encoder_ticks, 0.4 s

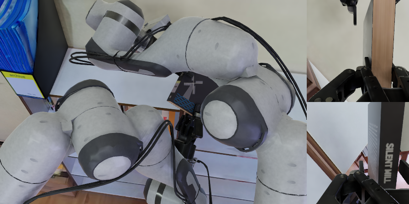R joints 12 40 41 -80 -54 62 -95, 512 -84 448, -7 -82 -57, -51 -47 72, 60. L joints -50 46 -14 -129 137 57 -44, 437 -123 375, 85 -14 51, -51 -49 71, 28. Camera -102 -70 1210, 54 8 -84, 15 -99 0
2184,2502,2518,1139,1439,2757,968,60,1479,2577,1886,583,3608,2693,1547,28

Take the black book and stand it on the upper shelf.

2127,2443,2534,1028,1462,2821,996,55,1479,2577,1886,583,3608,2693,1547,0
